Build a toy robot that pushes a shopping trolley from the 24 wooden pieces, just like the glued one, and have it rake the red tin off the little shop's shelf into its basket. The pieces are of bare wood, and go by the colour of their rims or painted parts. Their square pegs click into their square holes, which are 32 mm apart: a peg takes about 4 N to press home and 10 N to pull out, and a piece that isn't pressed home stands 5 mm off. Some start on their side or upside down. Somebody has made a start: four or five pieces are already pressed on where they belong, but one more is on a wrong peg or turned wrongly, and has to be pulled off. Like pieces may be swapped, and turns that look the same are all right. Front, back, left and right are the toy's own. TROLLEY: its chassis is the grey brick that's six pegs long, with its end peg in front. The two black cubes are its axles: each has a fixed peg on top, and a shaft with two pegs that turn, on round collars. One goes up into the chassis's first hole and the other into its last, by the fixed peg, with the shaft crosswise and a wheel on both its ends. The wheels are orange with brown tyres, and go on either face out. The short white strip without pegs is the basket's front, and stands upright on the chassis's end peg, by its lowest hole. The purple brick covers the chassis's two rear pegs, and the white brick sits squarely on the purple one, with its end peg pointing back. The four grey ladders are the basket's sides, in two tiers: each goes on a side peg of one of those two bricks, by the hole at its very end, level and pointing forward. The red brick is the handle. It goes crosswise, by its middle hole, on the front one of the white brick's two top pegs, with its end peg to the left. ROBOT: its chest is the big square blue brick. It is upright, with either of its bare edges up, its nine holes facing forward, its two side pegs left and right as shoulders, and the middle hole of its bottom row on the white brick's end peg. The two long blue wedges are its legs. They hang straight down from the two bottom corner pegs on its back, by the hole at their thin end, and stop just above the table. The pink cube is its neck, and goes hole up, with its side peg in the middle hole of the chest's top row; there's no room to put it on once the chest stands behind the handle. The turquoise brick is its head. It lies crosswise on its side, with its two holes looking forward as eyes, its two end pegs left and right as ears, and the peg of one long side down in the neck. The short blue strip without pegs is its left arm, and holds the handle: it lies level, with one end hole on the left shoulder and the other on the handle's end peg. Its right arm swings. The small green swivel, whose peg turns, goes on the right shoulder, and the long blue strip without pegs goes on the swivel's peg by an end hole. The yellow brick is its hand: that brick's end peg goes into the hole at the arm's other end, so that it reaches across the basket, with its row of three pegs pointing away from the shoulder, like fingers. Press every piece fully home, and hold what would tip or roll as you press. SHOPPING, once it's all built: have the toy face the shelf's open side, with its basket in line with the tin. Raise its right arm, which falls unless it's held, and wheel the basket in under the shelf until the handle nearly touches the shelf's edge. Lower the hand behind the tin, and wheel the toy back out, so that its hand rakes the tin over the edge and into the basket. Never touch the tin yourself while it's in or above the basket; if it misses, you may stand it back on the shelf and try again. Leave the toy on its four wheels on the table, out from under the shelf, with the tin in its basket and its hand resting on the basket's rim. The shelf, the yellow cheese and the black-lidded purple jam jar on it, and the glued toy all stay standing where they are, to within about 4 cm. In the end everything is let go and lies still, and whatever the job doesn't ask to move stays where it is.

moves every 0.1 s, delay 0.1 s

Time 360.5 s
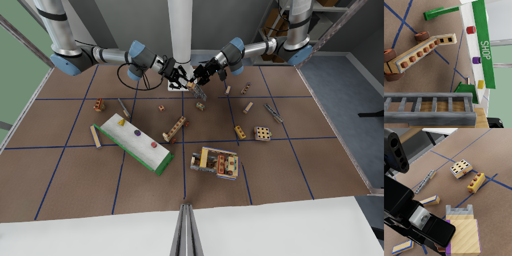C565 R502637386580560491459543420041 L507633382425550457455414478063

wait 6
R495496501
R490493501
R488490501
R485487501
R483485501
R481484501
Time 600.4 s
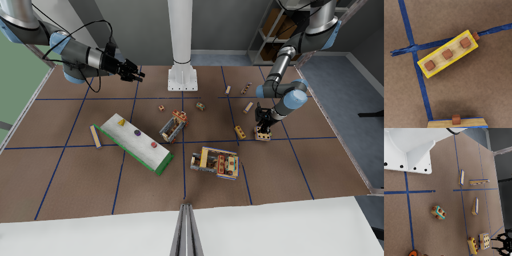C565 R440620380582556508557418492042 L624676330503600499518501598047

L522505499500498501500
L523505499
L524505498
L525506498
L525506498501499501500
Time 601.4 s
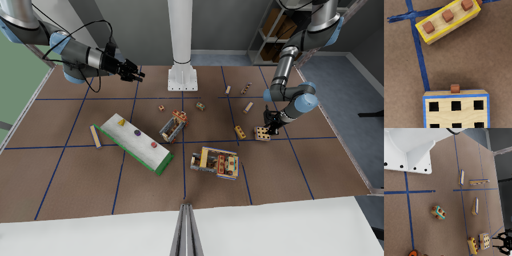C565 R440620380582556508557418492042 L637680328502600499515501599047

L523504499
L523504499500499501500
L522504499
L520504499
L519504499
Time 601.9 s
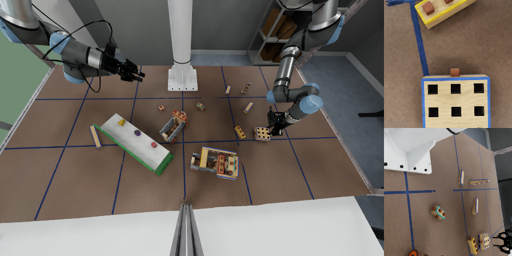C565 R440620380582556508557418492042 L644681328501600499514501599047

L517504499501499501500
L515504499
L512503499
L511502499
L510502499
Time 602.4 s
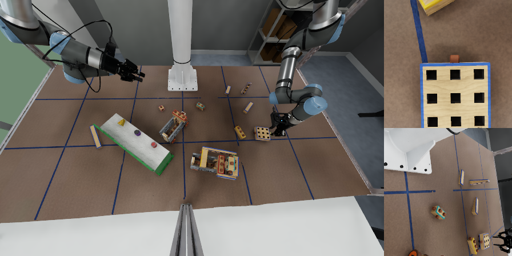C565 R440620380582556508557418492042 L648682327501600500513500599047

L509501499
L509501499
L508501500
L507501500500499500500
L507501500
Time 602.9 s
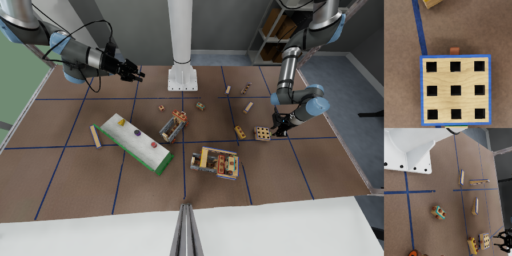C565 R440620380582556508557418492042 L651682327501600500513500599047

L507501500
L506501500
L506501500
L505501500
L505501500
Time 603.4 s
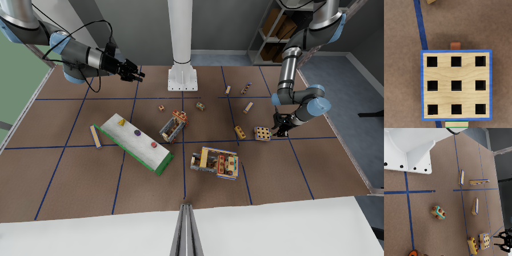C565 R440620380582556508557418492042 L652682327501600500513500599047

L505501500
L505501500
L505501500
L505501500
L504501500
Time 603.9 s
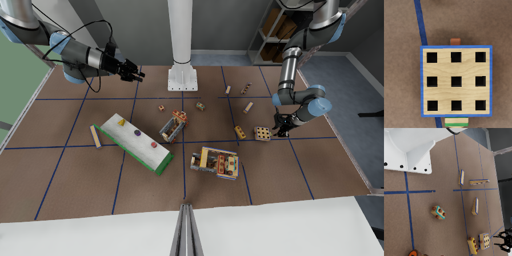C565 R440620380582556508557418492042 L654683326501600500513500599047

L504501500
L504501500
L503500500
L502500500
hold
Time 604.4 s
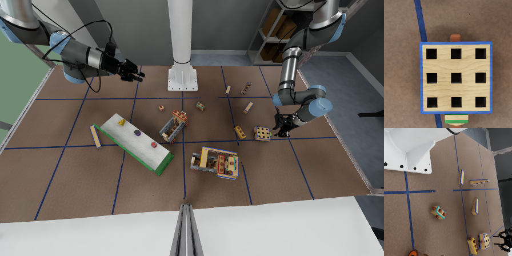C565 R440620380582556508557418492042 L655683326501600500512500599047

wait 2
L501506501
L501511501500499501500
L500516501
L499519501
L499517501
L499516501
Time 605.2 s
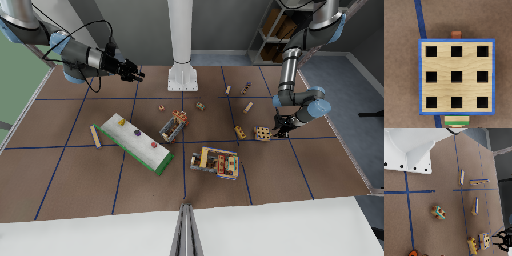C565 R440620380582556508557418492042 L655686326500600500512500599047

L499515501
L499515501
L500514501
L500513500
L500512500
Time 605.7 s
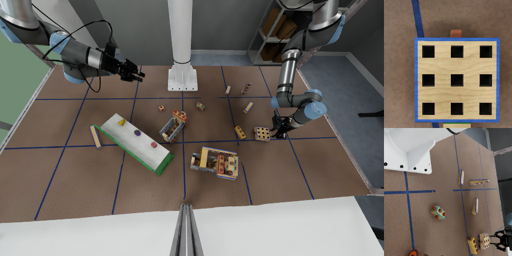C565 R440620380582556508557418492042 L655691327499600500512500599047

L500510500
L500509500
L500508500
L500508500
L500508500
